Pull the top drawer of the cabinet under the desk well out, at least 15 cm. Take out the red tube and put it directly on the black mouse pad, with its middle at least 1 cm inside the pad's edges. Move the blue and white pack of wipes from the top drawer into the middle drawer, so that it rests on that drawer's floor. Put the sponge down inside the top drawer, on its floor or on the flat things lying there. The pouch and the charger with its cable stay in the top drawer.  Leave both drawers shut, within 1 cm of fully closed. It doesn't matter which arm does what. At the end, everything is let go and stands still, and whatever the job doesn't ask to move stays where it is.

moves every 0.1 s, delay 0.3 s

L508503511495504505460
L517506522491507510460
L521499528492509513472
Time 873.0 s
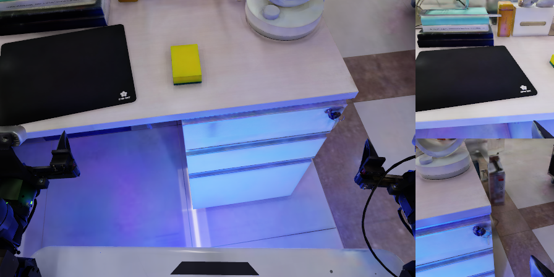C560 R580630318502528596599513494088 L429622323497522597600498504088

L520494530494509514490
L521500527493509514500
L523507523492509514500
L524514517495509514500
L525517514498508514500
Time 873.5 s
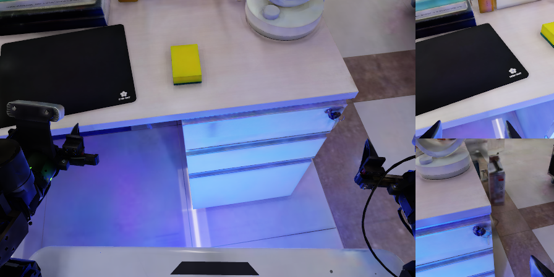C560 R580630318502528596599513494088 L439629333505542590598516487046

L519512510500506511500
L518512507501505510500
L522517506501506511500
L524522504500507511500
L523522504500506511500
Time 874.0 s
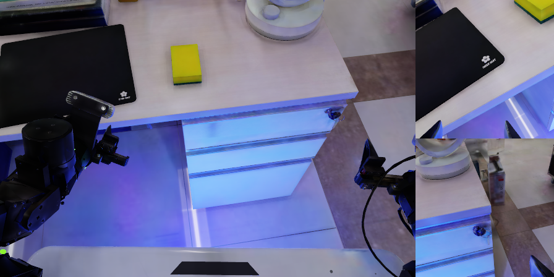C560 R580630318502528596599513494088 L449639337507552585590533472046

L523522504501506511500
L524522504501506511500
L524522504500506510500
L525522504500506510500
L524524502500506511500
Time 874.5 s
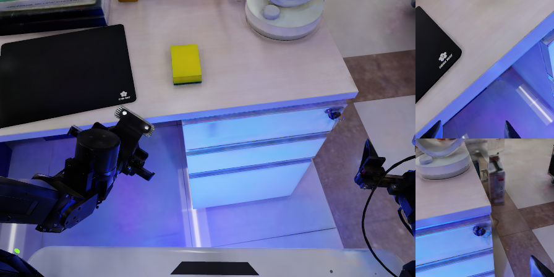C560 R580630318502528596599513494088 L460653337507557582578548460046

L523525502500506511500
L522526503499506511500
L521526504499506511500
L520527504500506512500
L519529504501507513500
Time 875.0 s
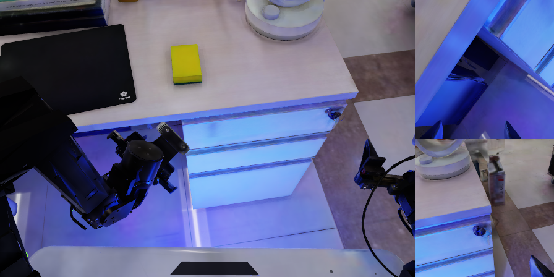C560 R580630318502528596599513494088 L471666338506560579563559450046

L518527503501507512500
L517526504502507512500
L517528505502507512500
L514526505502507511500
L514526505503507512500
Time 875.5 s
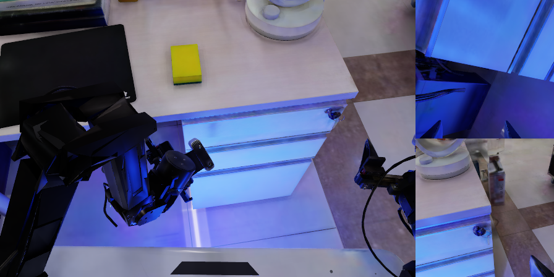C560 R580630318502528596599513494088 L480681340505562578544569443046

L515528506503508513500
L513526505502508512500
L512527506502507512500
L513527507503507512500
L512526505503507511500
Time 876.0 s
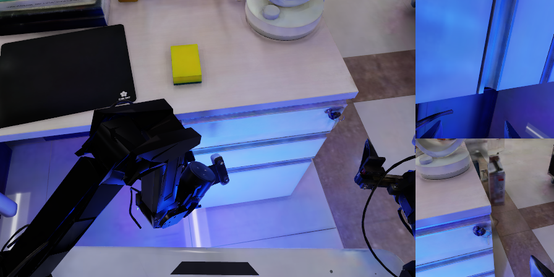C560 R580630318502528596599513494088 L487696342504561579523576440046

L506515502502505507500
L505511502502503506500
L507511504502503506500
L506513502501503506500
L503511501500503506500
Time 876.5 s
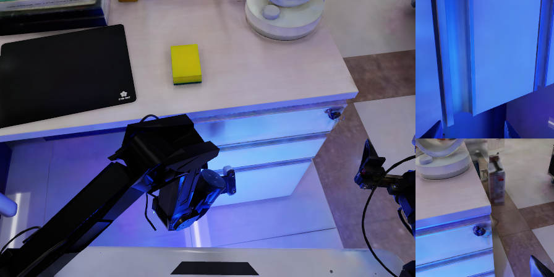C560 R580630318502528596599513494088 L492706345504559580506580441046

L501509500500502505500
L501508500500502505500
L501507500500502504500
L501507500501501504500
L502507500501501504500
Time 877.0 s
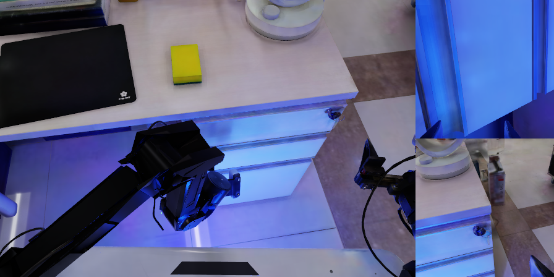C560 R580630318502528596599513494088 L495711346504559581498581441046

L501505500500501504500
L499502500
L497501499
L497501499
L497500499
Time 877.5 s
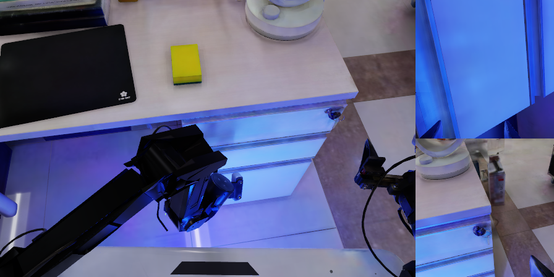C560 R580630318502528596599513494088 L496714347504559581494581442046

L498500500
hold
hold
hold
hold
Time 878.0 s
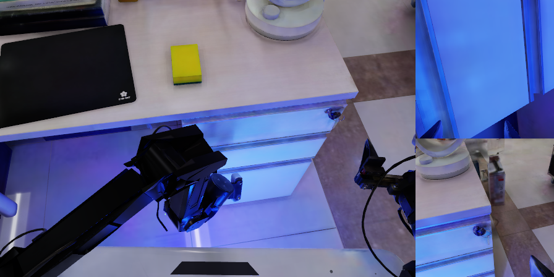C560 R580630318502528596599513494088 L495714346503559581493581441046

L502499512
L503498524
L501502525
L499507518
L500509509
L501507507
L502515499498502499500
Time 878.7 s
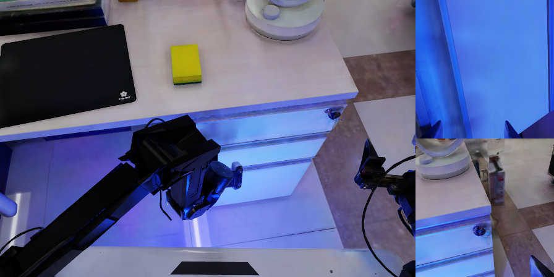C560 R580630318502528596599513494088 L495714355501558581494581442046

L503525493496501499500
L503531486492501500500
L504537479487502500500
L505542472482506500500
L505547465478509501500
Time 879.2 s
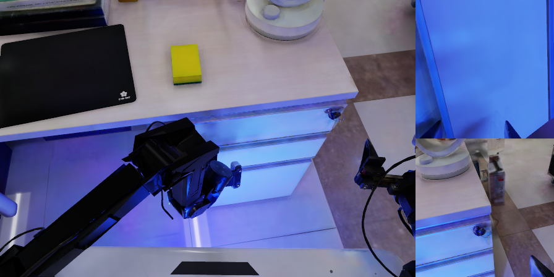C560 R580630318502528596599513494088 L496718357499556583496583444046

L506548458476511501500
L506549451474512501500
L509548441473514502500
L508548443474515503500
L508548437474516504500
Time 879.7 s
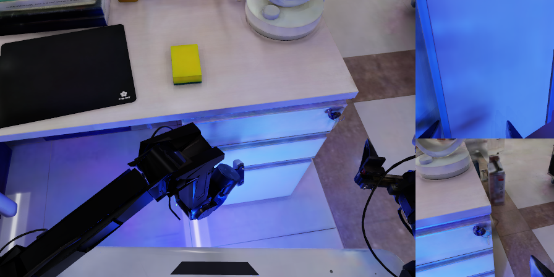C560 R580630318502528596599513494088 L496718356494555584504584446048

R500500500500500500460 L508548445474516503507
R494503510499497493460 L509548436473516503500
R495503510499497493470 L508548442473516502500
R492497515501495489489 L509547434472516502500
R495495512502496492500 L509547442472516502500
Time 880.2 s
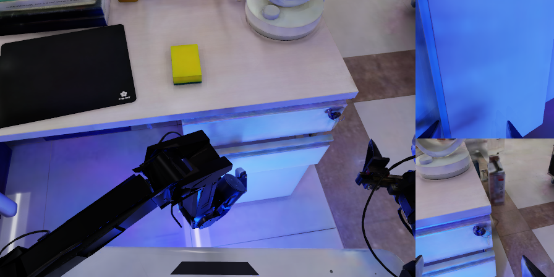C560 R580632319502531595599510495055 L498718348492556583504583444049

R497493507503498496500 L507547448472516502500
R494494513503496492500 L509547441471516502500
R494498511501497493500 L508547444471516501500
R491494517502495489500 L509547433471516501500
R495492513503496492500 L509547441471516501500
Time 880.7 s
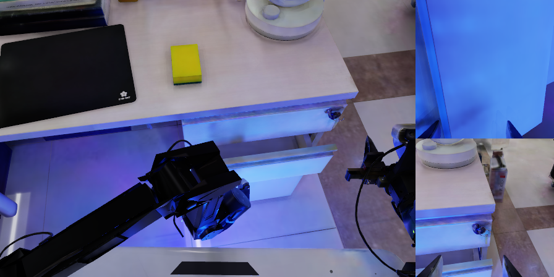C560 R578634323500534594600498501045 L499718341492557582504582443049

R497492508503498496500 L507547448471516501500
R495495510502497495500 L506533461473515501500
R492500515500495491500 L505518468475515501500
R490500518501494488500 L503505475479514501500
R494495512502496492500 L502507480484511501500
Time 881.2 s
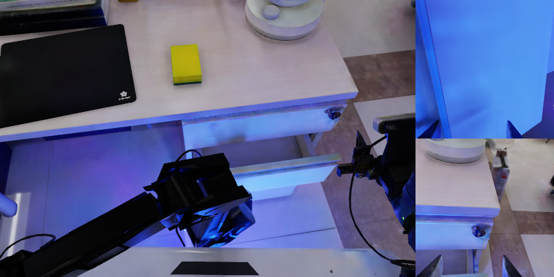C560 R576635328498535593599487507045 L500718333493559580502581441049

R493497513502495491500 L501494488487507501500
R491505516501494488500 L500480493487504501500
R491505514501494489500 L501478497490502501500
R492501514503493487500 L503474502489496500514
R491504514502491484500 L500472500484492501500
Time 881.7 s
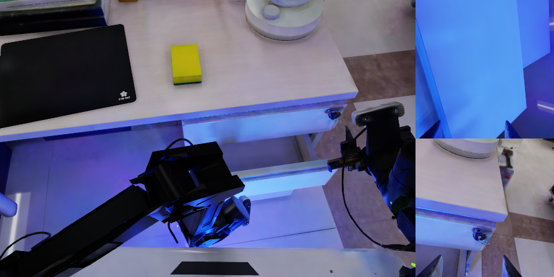C560 R573639334496541591594472517045 L499714326501576565492565425046

R490509513502489482500 L499472511483488500494
R490510513502489482500 L497477523484486499488
R488510513502488482500 L493496521481488499492
R488511513502488482500 L493506521481489499500
R488513512502488482500 L497522509483494499500
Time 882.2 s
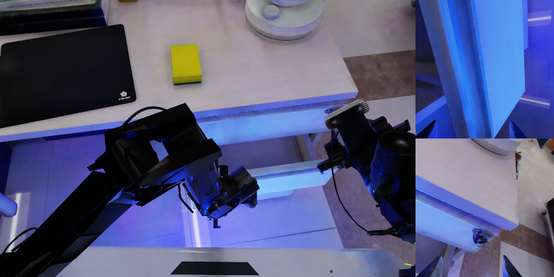C560 R570645339494543590581450530045 L501701331494587548503549413047

R488515511501488482500 L497536496485498500500
R492507507502492489500 L497526495492499500500
R492507507502492489500 L502510483493500499500
R490512509501490486500 L508500476494500498500
R489516510500489484500 L509499464492500498500
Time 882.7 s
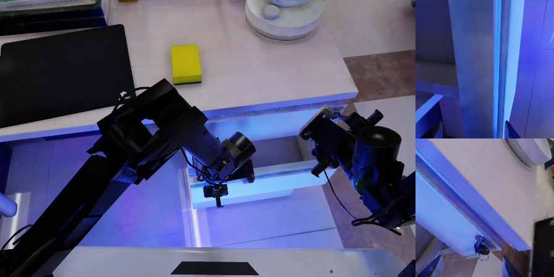C560 R567652345491546588559432542045 L499710335491596526513527405046

R490515509500489484500 L509496461492500497500
R492509506501492489500 L509497462491501497500
R492509506501492489500 L510499457488501497500
R491512507501492488500 L511499454487501497500
R492511506500492489500 L511498456488501497500
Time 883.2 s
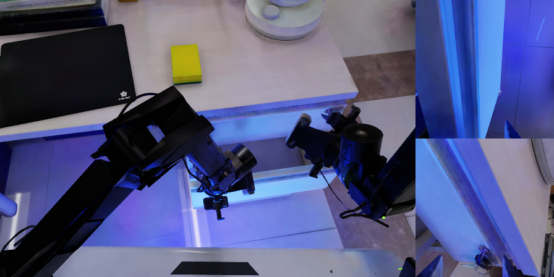C560 R564658349489550586537422550045 L500709325491597522514523404046

R493511506500492488500 L511498452487501497500
R493512506500492488500 L512498452487500496500
R493513504499493488500 L511498455487500496500
R496507502500496492500 L509498467489500497500
R497506502500497494500 L508498471490500497500
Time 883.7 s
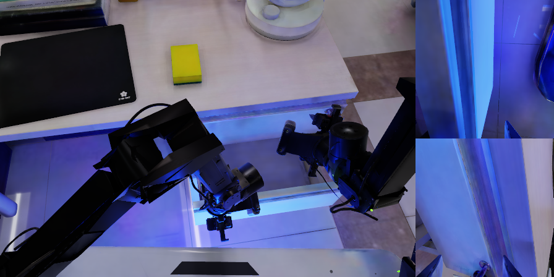C560 R562663353488552585518417553045 L502708312492599514514515402046

R498506502500497494500 L507498473491500497500
R497505502500496494500 L508498473491500497500
R497504502500497495500 L508498472491501497500
R497504501500498496500 L508498474491501497500
R498504500499498497500 L508498476491501497500
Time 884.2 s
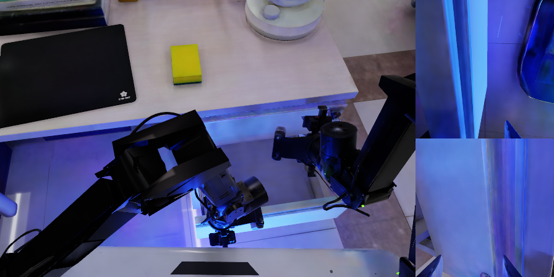C560 R560666354489554583504416555045 L503708303493599508515509401046

R499504500499498497500 L507498478491500497500
R498504501499498497500 L507498478492500497500
R498505500499498497500 L507498477492501497500
R499503499500498497500 L506498479492501497500
L506498482492501497500
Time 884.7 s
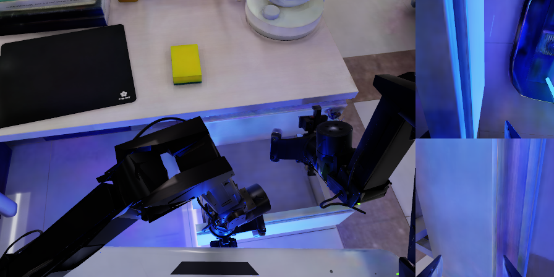C560 R559668356489555583497417555045 L504708298493600505515506401046

L506498485493500498500
L505498486493500498500
L505498487493501498500
L505498487494501498500
L505499488494501498500
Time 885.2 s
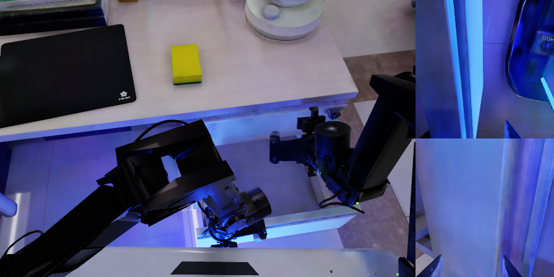C560 R559669356489556582494417555045 L505707296494600503515504401046

L505499491496501498500
L503499495497500498500
L503500499
L502500501
L502500502
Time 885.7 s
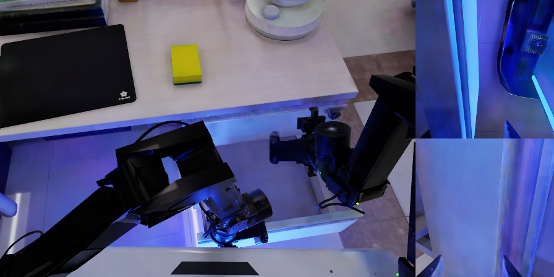C560 R559668355489555583494417555045 L505707292495600497514498401046

L502500502
L502500501
L501500501
hold
hold
hold
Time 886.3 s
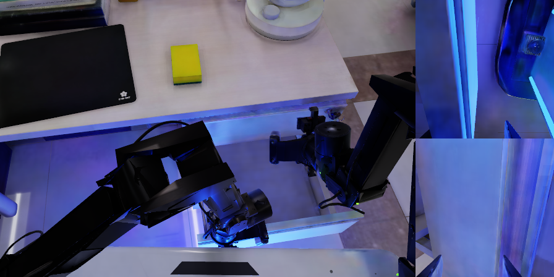C560 R559668355489555583494417555045 L506707292495600497514498401046

hold
R498501508 L497485505
R497502516 L495471509
R498504518 L491463512
R500506510 L486477511502500504500
R500507507 L476483513503500504500
R499508507 L469481517503500503500
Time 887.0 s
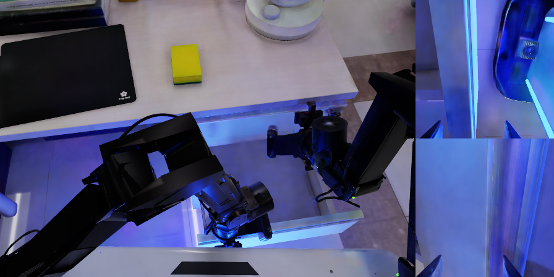C560 R557668360489554584494416553045 L508699293500600495514496401046

R498508508 L468475523504500502500
R498507505 L477483519504500502500
R499506503 L475484516503501503500
R499506502 L471480516502501503500
R499506502 L467475521503500502500
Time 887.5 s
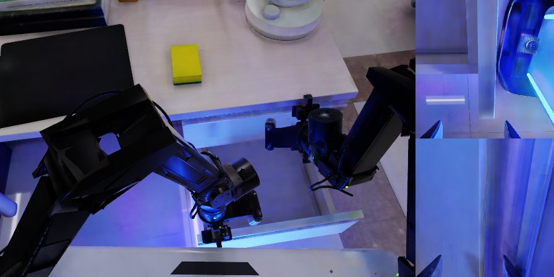C560 R557669365489554583494416554045 L501688299503600496515495401046

R500505501 L474484516503500503500
R500511497497500500500 L480481512503500501515
R501518494496500500500 L483474512503501498515
R501522492495500500500 L483467515503500496509
R501517494496500501500 L485479511
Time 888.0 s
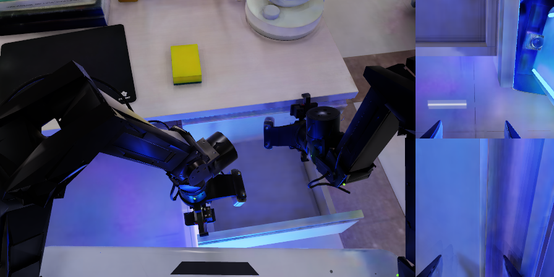C560 R557671366489555583494416555045 L493677305508600497514496401052

R503524489492500499500 L491480506502500499500
R503531483488499498500 L496474505502500496500
R504537479485499498500 L500465508503499493500
R504537478485499497500 L497478507502499497500
R505541474483499497500 L498478506502499497500
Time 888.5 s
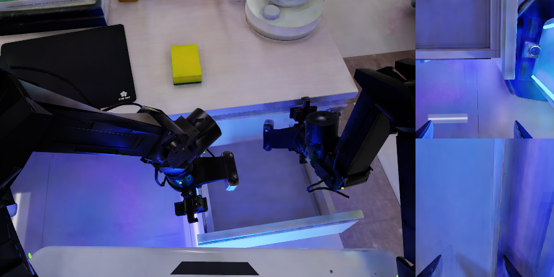C560 R557673366489552585496415552045 L492664309520598499513496401060

R506544469480499496500 L498473507503499495500
R507547465478499496500 L502465509504499492500
R506547466478499496500 L499477508503499496500
R507548459476499495500 L495493505
R509550451474499495500 L492503504501498504500
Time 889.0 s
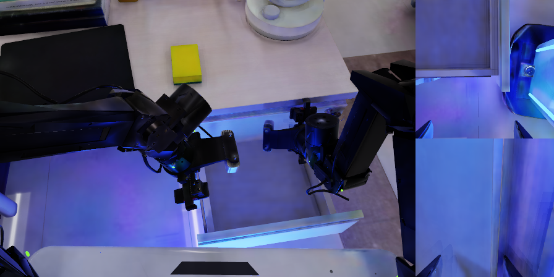C560 R557673366489550586497414550046 L496647311537593502513497401060

R510550442473498495500 L492504504501498504500
R509550445474498495500 L493504505501498504500
R510550443474498495500 L493504505501498504500
R509550448475498495500 L492504505501498504500
R510550438473498494500 L494504505502498504500
